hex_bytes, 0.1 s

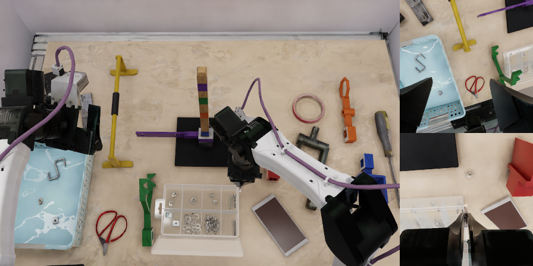R 88 912 267, 1 99 11, 100 -1 -7, 5. L -281 758 319, 23 87 43, 95 -12 -28, 89. Camera 983, -2 92 40, 100 2 0

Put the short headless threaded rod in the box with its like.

7137E28007E87B27D4FFF800800800800800800000
